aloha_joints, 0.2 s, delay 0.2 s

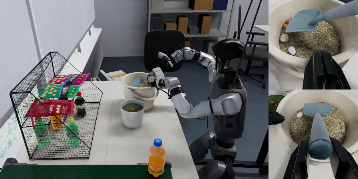R joints -17 -91 -15 -4 73 47 31, 327 -265 218, 77 36 -53, 46 -88 8, 24. L joints -79 3 -32 14 -60 58 25, 348 -168 185, 58 -68 -43, -76 -65 1, 0. Camera 307 948 746, 11 -88 -47, -99 -12 0
[-1.372, 0.050, -0.552, 0.246, -1.056, 1.012, 0.435, 0.00, -0.289, -1.586, -0.260, -0.065, 1.272, 0.825, 0.539, 0.29]

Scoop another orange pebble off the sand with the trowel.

[-1.331, 0.052, -0.599, 0.240, -1.021, 0.961, 0.413, 0.00, -0.289, -1.563, -0.225, -0.082, 1.259, 0.818, 0.490, 0.00]
